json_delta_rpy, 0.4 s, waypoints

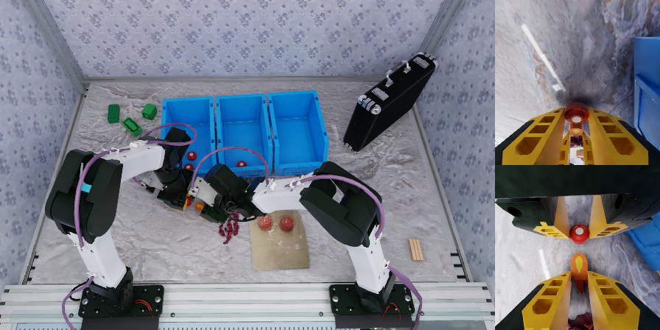R 247 111 19, 21 58 -79, 94 -35 -1, 21. L 272 174 19, -7 -16 -98, 94 -35 -1, 29. Camera -164 -2 934, 52 0 -86, -1 -100 0

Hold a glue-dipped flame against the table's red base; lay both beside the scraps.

{"right": {"position": {"x": -1.5, "y": -5.2, "z": -5.4}, "rotation": {"roll": -1.2, "pitch": 0.1, "yaw": -0.4}, "grip": 0.00}, "left": {"position": {"x": -0.1, "y": 2.6, "z": -4.2}, "rotation": {"roll": 0.9, "pitch": 0.1, "yaw": 0.1}, "grip": 0.00}}
